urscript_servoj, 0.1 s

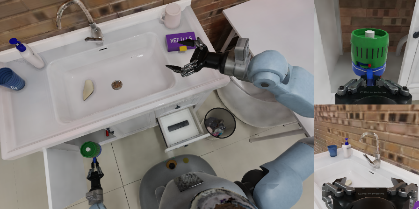R joints 53 17 -51 117 111 -42 6, 515 -96 806, 66 66 -34, 71 -71 0, 103. L joints 99 -73 -55 -95 -22 -7 26, 333 430 208, 92 -7 -38, -7 -100 0, 14. Camera 201 73 1339, 28 -10 -95, -34 -94 0
servoj([0.9301, 0.3044, -0.8921, 2.0461, 1.9379, -0.7293, 0.1036]) # right
rq_move(1) # right
servoj([1.7291, -1.2673, -0.9652, -1.6585, -0.3903, -0.1219, 0.4493]) # left
rq_move(221) # left

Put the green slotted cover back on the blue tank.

rq_move(0) # right
servoj([1.6296, -1.2580, -0.9158, -1.5612, -0.3630, -0.1326, 0.4215]) # left
rq_move(255) # left
